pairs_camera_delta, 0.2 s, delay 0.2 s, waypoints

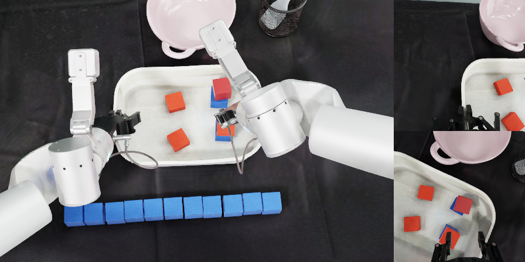R 69 -42 1096, -12 -10 99, 88 -47 6, 44. L -142 -25 1123, 10 -34 94, 99 -7 -13, 4. Camera 1110, 0 -35 -94

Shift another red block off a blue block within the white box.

R: position x=-16 y=-29 z=+12 rotation rx=+4.4 ry=-1.6 rz=+12.5 grip=+1 | L: position x=+0 y=+0 z=+0 rotation rx=-0.1 ry=-0.1 rz=+0.3 grip=-4
